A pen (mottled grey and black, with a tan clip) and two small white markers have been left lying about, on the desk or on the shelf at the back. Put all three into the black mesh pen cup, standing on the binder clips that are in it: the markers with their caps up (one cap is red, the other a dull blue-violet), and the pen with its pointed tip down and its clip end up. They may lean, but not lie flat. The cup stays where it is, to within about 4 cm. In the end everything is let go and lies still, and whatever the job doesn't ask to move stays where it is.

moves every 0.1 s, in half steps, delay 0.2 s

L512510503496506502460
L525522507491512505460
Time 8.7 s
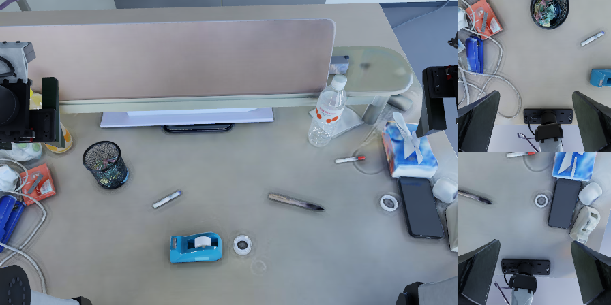C555 R597624343496589545600501505087 L419623335498589546600500504087

L545540511485522508464
L559554516481530510488
L542546517483524510493
L540548520483526512500
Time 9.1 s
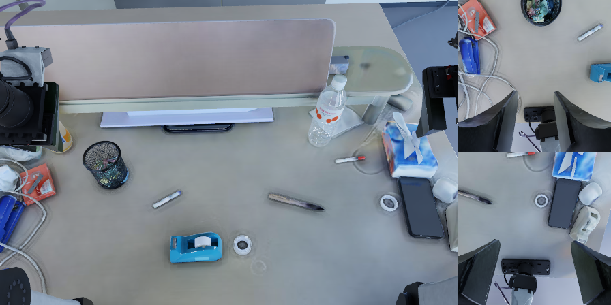C555 R597624343496589545600501505087 L425626335501591542600501496040

L542550523482528514500
L538544518487526513500
L542550519483528512500
L544552519482530514500
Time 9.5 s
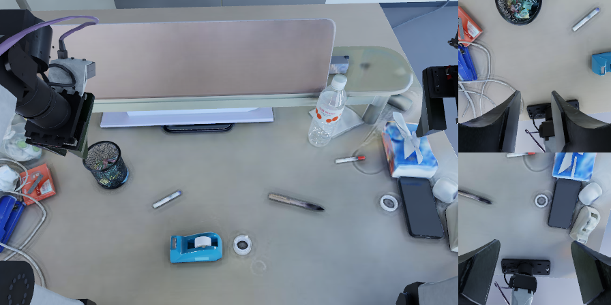C555 R597624343496589545600501505087 L432633337502594534599504484037

L538544518485528512500
L542552517482530514500
L542556517480532514500
L535546514485526512500
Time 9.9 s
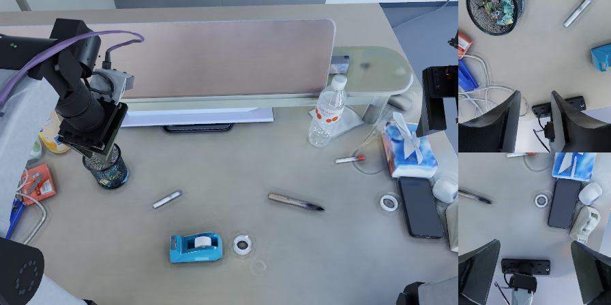C555 R597624343496589545600501505087 L441641340502597524594506467037

L541554513480530514500
L543556513480532514500
L535548510483528512500
L541552513480532514500
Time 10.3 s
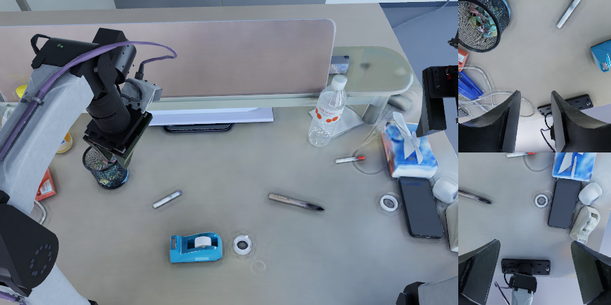C555 R597624343496589545600501505087 L448648342500599515588507453037

L541552515480534514500
L535542514483528512500
L540544517483532512500
L542544519483534512500
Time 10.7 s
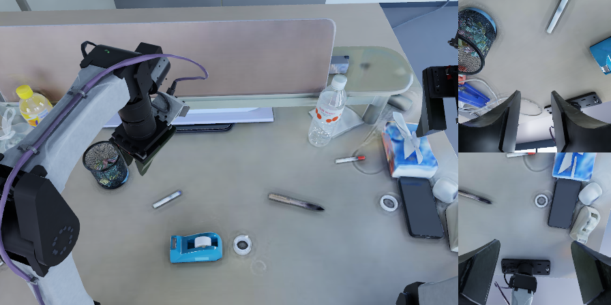C555 R597624343496589545600501505087 L455657344496600505580506440037

L533534514485530510500
L533542510481532512500
L528540505480530514500
L527538507480530514500
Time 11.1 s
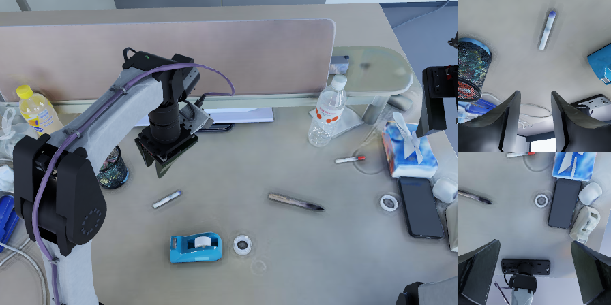C555 R597624343496589545600501505087 L463665347493600498570504428037

L517526496483522512500
L507522491485518510500
L499516490485514510500
L501518490487514511500
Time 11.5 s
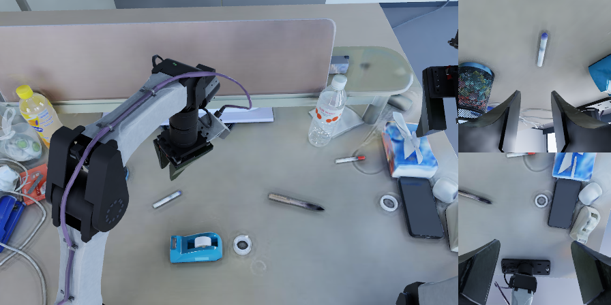C555 R597624343496589545600501505087 L468672350489599494561502421037

L503522490485512510500
L501518488487512509500
L499516490489508509500
L499514492491506507500
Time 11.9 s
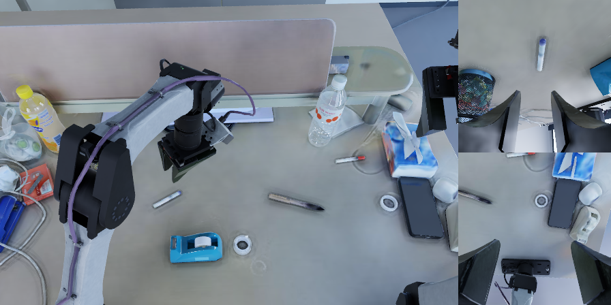C555 R597624343496589545600501505087 L469676350487599492557501418037

L501516492491506507500
L501520494491506507500
L501518494493506505500
L499512494493504505500
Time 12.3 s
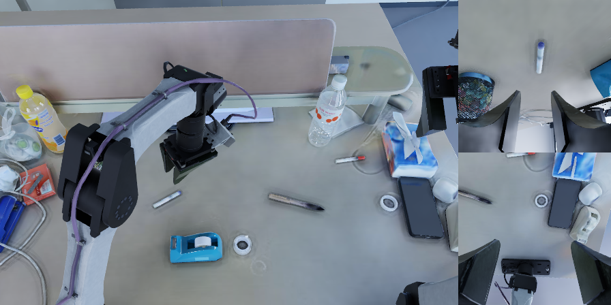C555 R597624343496589545600501505087 L470677350487599491557500418037

L497508492493504505500
L495508487491504507500
L495508487491504507500
L495508487491504507500
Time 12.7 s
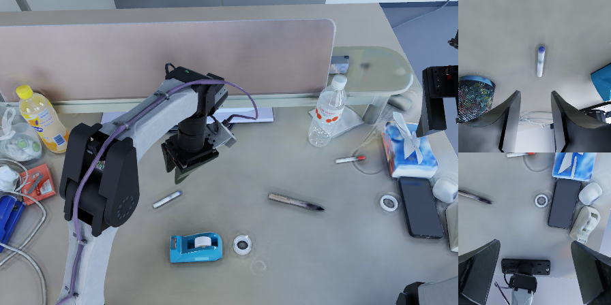C555 R597624343496589545600501505087 L470678351487599491556500417037

L495508487491504507500
L495508487491504507500
L493506487491504505500
L493502489493504505500
L493496491496502504500
L493494491496502504500
L493496489
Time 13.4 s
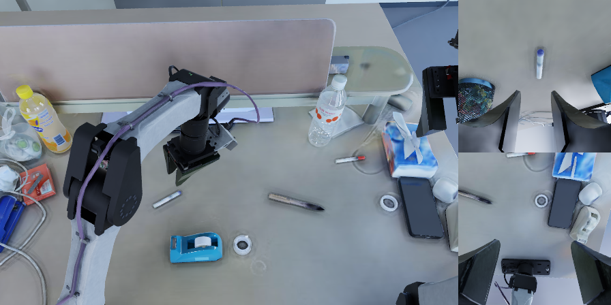C555 R597624343496589545600501505087 L471680351485598490555500417037

L493496489
L493496489
L493496489
L493496489
L493496489
L493496489
L495496491
L497496494
L498498496
hold
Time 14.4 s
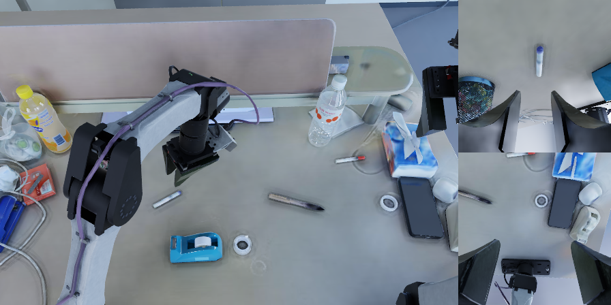C555 R597624343496589545600501505087 L470679350484598489554499416037

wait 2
L500514496
L499530494
L499550494
L506556505506500497500
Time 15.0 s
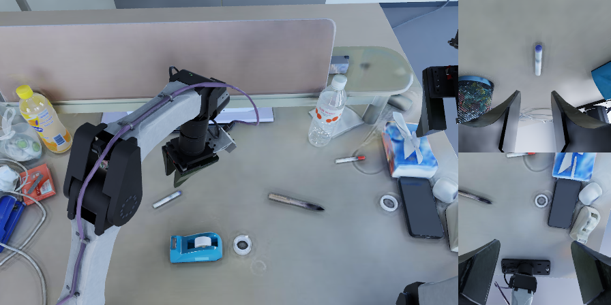C555 R597624343496589545600501505087 L470679349484598488554499416037

L510554515511500493500
L516538522513500493500
L515532524513498491500
L514532524513498493500
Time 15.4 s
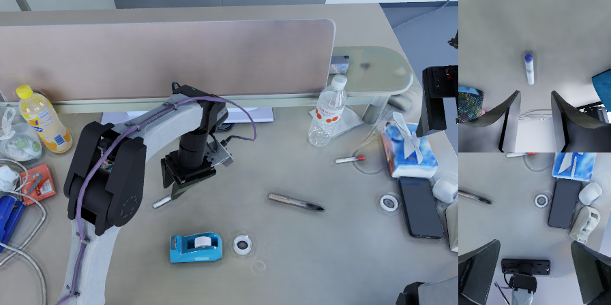C555 R597624343496589545600501505087 L468687345481597483554496416037

L510534519511498495500
L510534517509498495500
L510526519509498495500
L510528517509498495500
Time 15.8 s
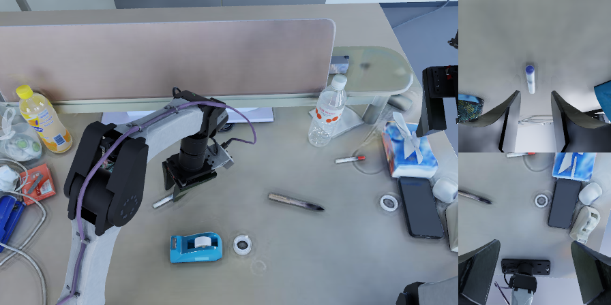C555 R597624343496589545600501505087 L468690345481597484554497416037

L508530517509498495500
L508530515507498495500
L508528517507498495500
L508526517507498495500
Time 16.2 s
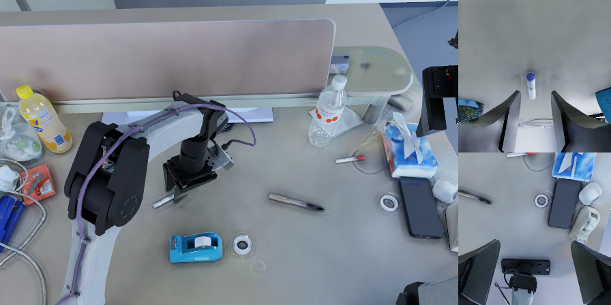C555 R597624343496589545600501505087 L468692345482597485554497416037

L508522515506498497500
L506520515506498497500
L506518515506498497500
L506516515506498497500
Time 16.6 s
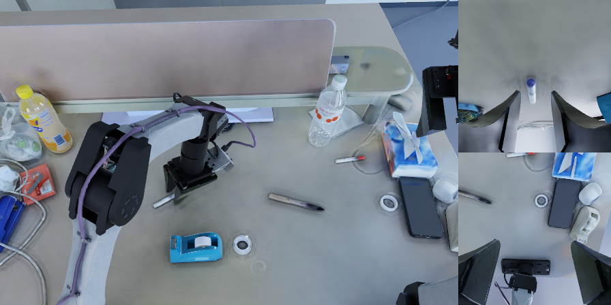C555 R597624343496589545600501505087 L468694346482597486554497416037

L506516515506498497500
L506516515506498497500
L506516515506498497500
L507514513506498497500
L507514513506498497500
L507512511504498496500
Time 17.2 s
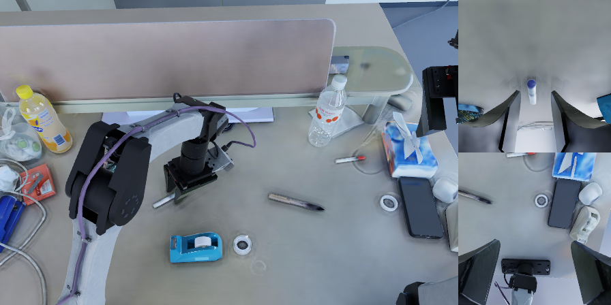C555 R597624343496589545600501505087 L468694346482597486554498416037

L505510511
L505510511
L505510511
L505510511
L505508511
L505508511
L505508511
L505508511
L505508511
L505508511
L505508509
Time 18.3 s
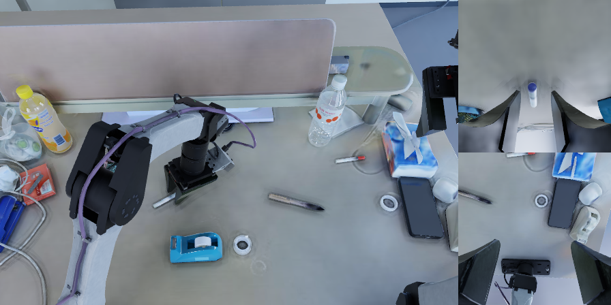C555 R597624343496589545600501505087 L469695346483598486554498416037

L503506506
L502504504
L502502502
hold
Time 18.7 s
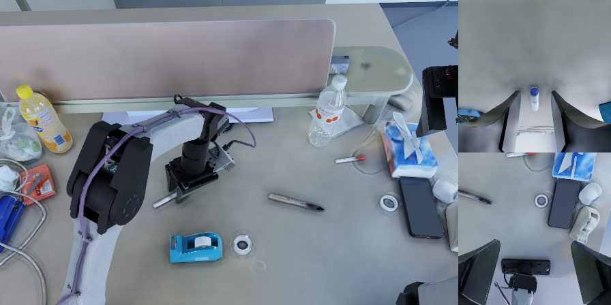C555 R597624343496589545600501505087 L469696347483598488554499416037

L502500500500500500464
L502500500500500500464
L502500500500498498482
L500500502500498498493
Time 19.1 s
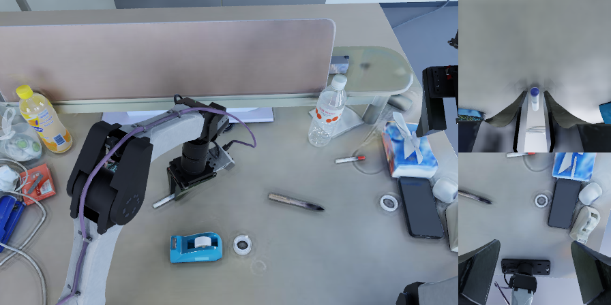C555 R597624343496589545600501505087 L469696347483598488554499416013

L502500502500498498493
L502502500500500498493
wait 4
L502480500502498496493
L502460502505498494493
L494430501516494484493
L488402503527492473493
L477376506536490462493
L480362518545488453493
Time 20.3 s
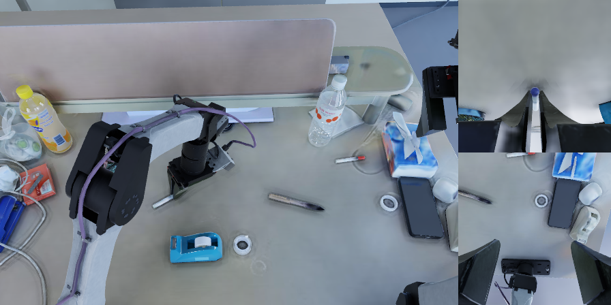C555 R597624343496589545600501505087 L468695346484598489554499416008

L480370520546490451493
L480384516543492452493
L481390512541494452493
L478390514543494452493
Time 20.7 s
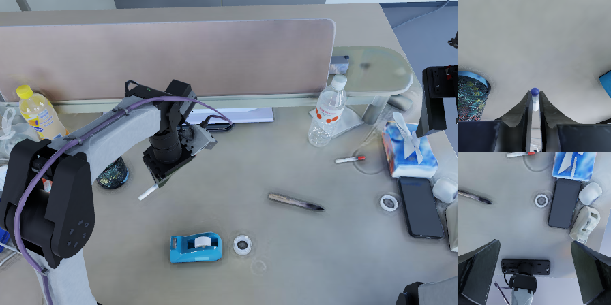C555 R597624343496589545600501505087 L462677347502600507561504421008

L476386517546494451493
L474382517548496451493
L470384519550496451493
L468386519550498451493
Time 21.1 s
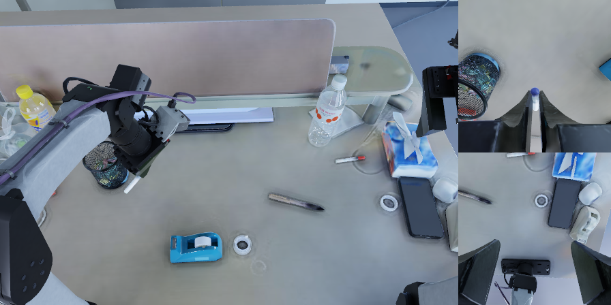C555 R597624343496589545600501505087 L455666347518596521567504426008

L461388524551500453493
L459390528553500454493
L456400531553502456493
L456408535553504458493
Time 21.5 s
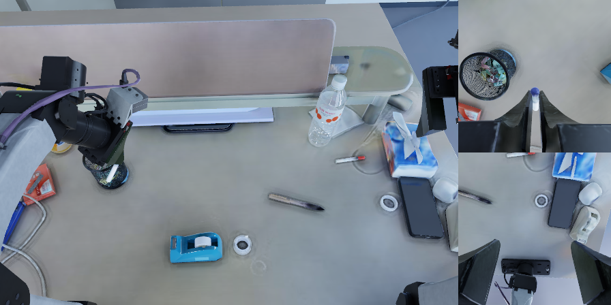C555 R597624343496589545600501505087 L444653348535584542575502434008

L474422531546508467493
L476434538548510469493
L478446540547508471493
L475454542545508473493
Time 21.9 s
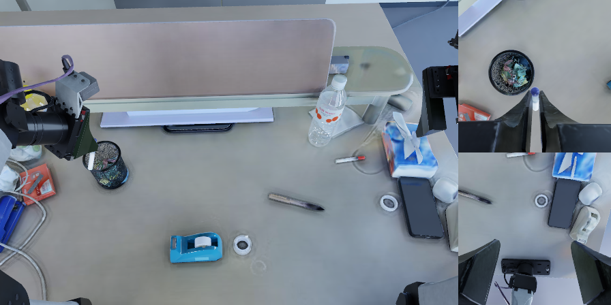C555 R597624343496589545600501505087 L433647352544570556580498440008

L482454536540506480493
L492460537538508484493
L498470534534508486493
L495476532530506485493
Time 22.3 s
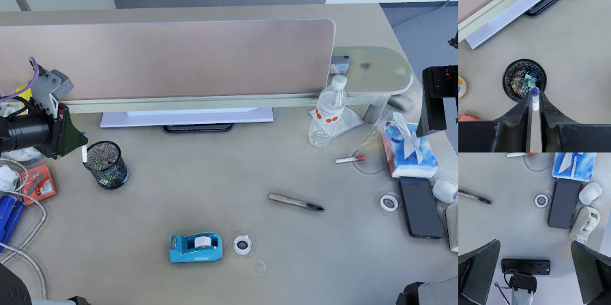C555 R597624343496589545600501505087 L427645356551556566581496441008

L495474530528504487493
L497470526523504488493
L504470521521504490493
L506474519519504492493
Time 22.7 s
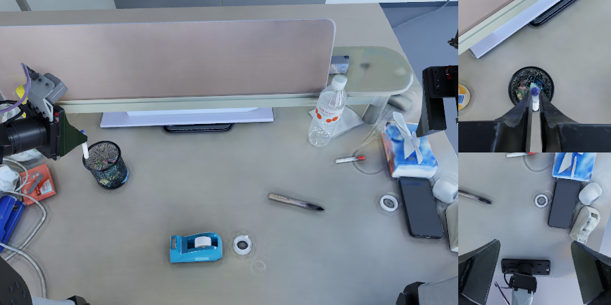C555 R597624343496589545600501505087 L425647358553549569580496441008

L508482515517504494493
L508482515515504494493
L509476513515504496493
L509470511515504496493
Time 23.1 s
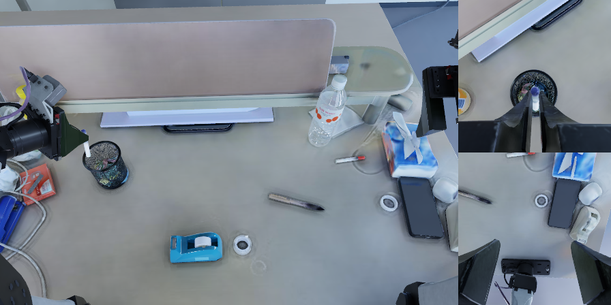C555 R597624343496589545600501505087 L425649360554546571580496441008

L509468509515504496493
L509466509513504495493
L509466507513504495493
L509466507513506495493
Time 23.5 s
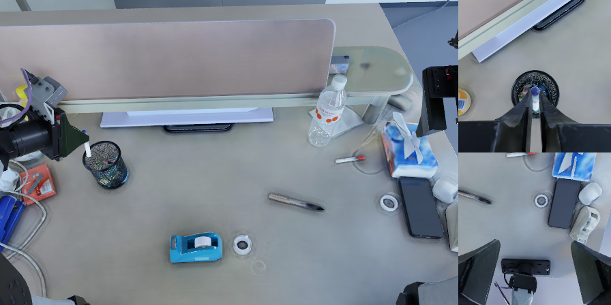C555 R597624343496589545600501505087 L425650360554545571581497441008

L509466507513504495493
L509466507513506495493
L509466507513506495493
L509466507513506495493
L509466507512506497493
L509466507512506497493
L507468509512504497493
L505468509512504497493
L505470509512502499493
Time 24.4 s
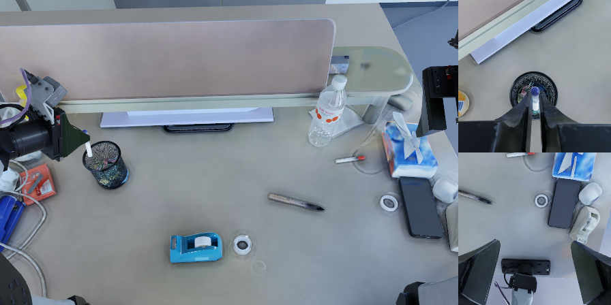C555 R597624343496589545600501505087 L425650360555544571580496440008

L505472507510502499493
L505472507510502499493
L504472504510502499493
L504472504510502499493
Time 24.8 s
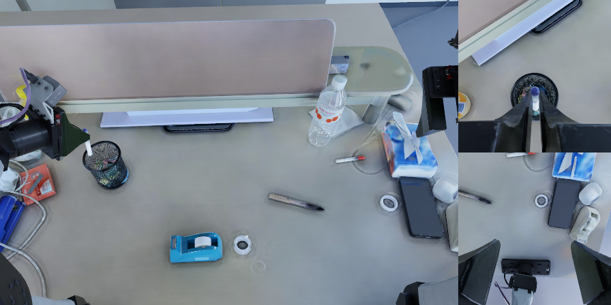C555 R597624343496589545600501505087 L425649361555543571580497440008

L504472504510502499493
L506472505510502499493
L506472505510502499493
L506474505508502499493
L504476502508502499493
L504476502508502499493
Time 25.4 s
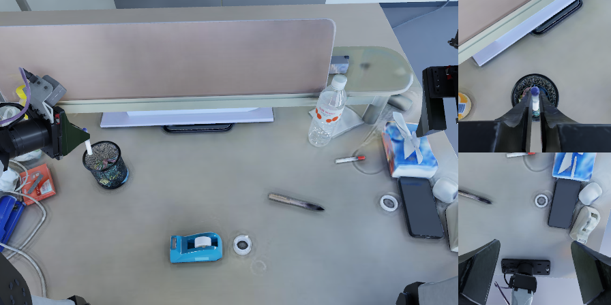C555 R597624343496589545600501505087 L425649361555543572580497440008

L509492511508502499493
L516508518508502499493
L521534526506502499493
L528556535
L517540532
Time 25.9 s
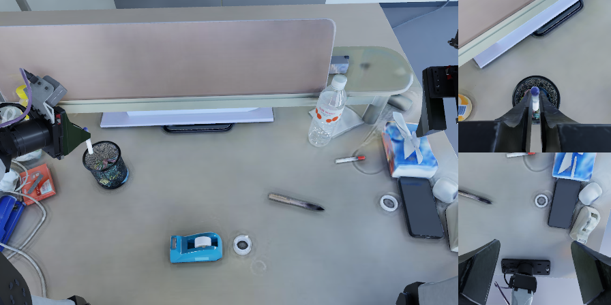C555 R597624343496589545600501505087 L426650362555542572580497440008

L507540531506496503493
L499532530510494505493
L501538526510496505493
L500528522506496505493
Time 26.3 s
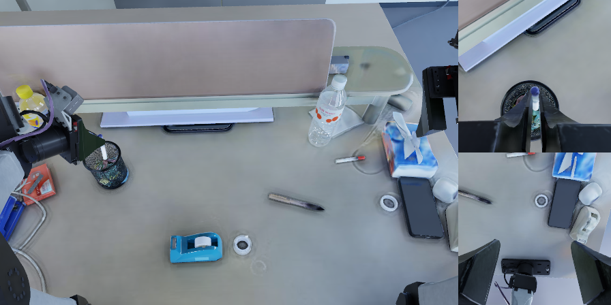C555 R597624343496589545600501505087 L430659364558541570578495438008

L496520520508496505493
L494514517508496505493
L496518514506496505493
L497520510504496502493
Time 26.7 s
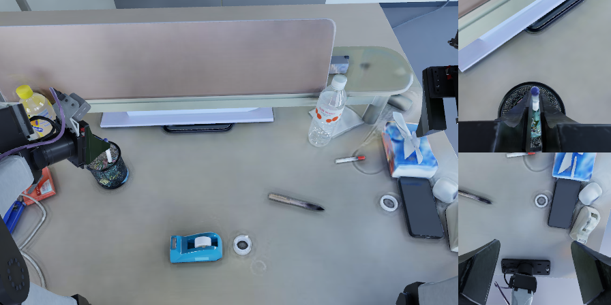C555 R597624343496589545600501505087 L431665366558541571579496438008

L497512510504496502493
L497516508
L497518506
L497520506
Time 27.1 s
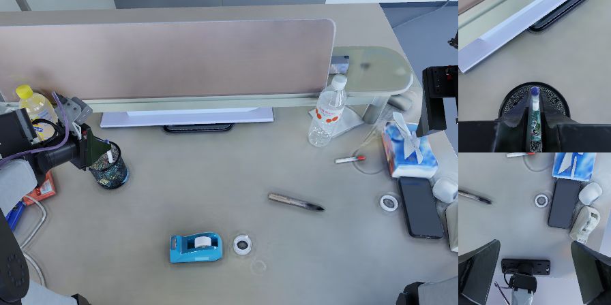C555 R597624343496589545600501505087 L431667367557540572579498438008

L497516508
L497512508
L497506508
L497502508
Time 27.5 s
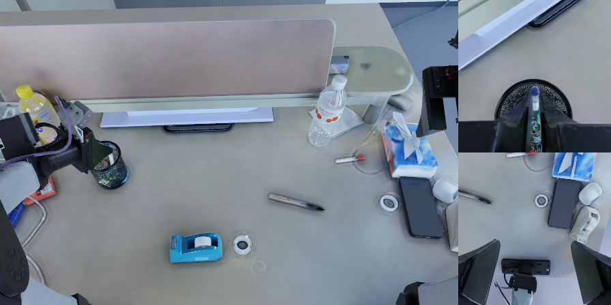C555 R597624343496589545600501505087 L431670367557540572579497439008

L497500508
L497500506
L497502506
L497502506
